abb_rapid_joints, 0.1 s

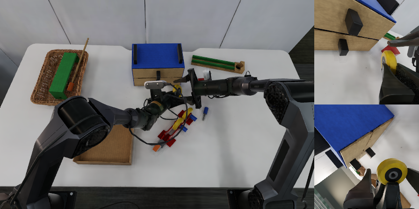R joints 3 124 -65 86 48 -18, 419 -113 84, 29 78 -55, -63 -27 -72, 71. L joints -49 132 -67 -16 -36 -26, 399 -91 87, 71 -55 -43, -29 -79 53, 18. Camera 0 10 733, 47 -4 -88, -2 -100 3
T_ROB_R: MoveAbsJ [3.4,123.5,-64.6,86.1,48.3,-17.8], vmax, fine, tool0;
T_ROB_R: g_MoveTo 71.0;
T_ROB_L: MoveAbsJ [-48.5,131.7,-67.5,-16.2,-36.1,-26.4], vmax, fine, tool0;
T_ROB_L: g_MoveTo 17.7;

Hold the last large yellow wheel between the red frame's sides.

T_ROB_R: MoveAbsJ [3.4,123.5,-64.8,85.9,48.4,-17.8], vmax, fine, tool0;
T_ROB_R: g_MoveTo 71.3;
T_ROB_L: MoveAbsJ [-48.4,131.4,-67.2,-15.7,-37.1,-28.1], vmax, fine, tool0;
T_ROB_L: g_MoveTo 0.0;
